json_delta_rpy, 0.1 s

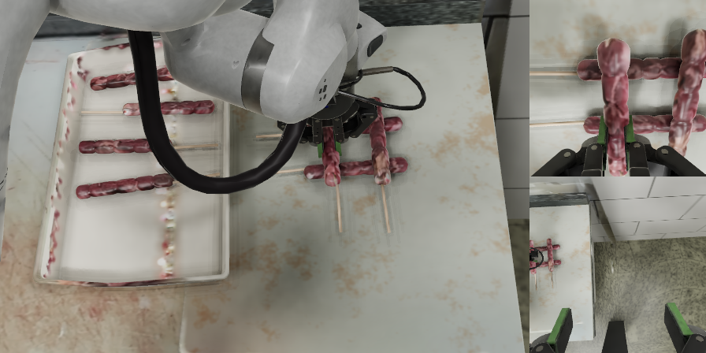R 350 -315 550, 48 1 -88, 0 -100 -1, 91. L 494 43 46, -1 -1 -100, 9 -100 0, 19. Camera -8 5 856, 48 14 -86, 6 -99 -12

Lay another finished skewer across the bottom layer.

{"left": {"grip": 0.00}}
